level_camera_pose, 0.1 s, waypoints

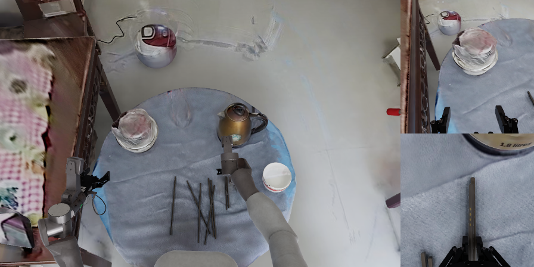R 119 1344 498, 0 98 22, 100 -1 0, 12. L -374 1093 408, 17 59 79, 98 -3 -19, 70. Camera 1358, 0 89 46, 100 0 0
R530836374500598522600499500012 L406773352517559579598497481070

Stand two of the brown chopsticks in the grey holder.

R530836375499597523600501500009
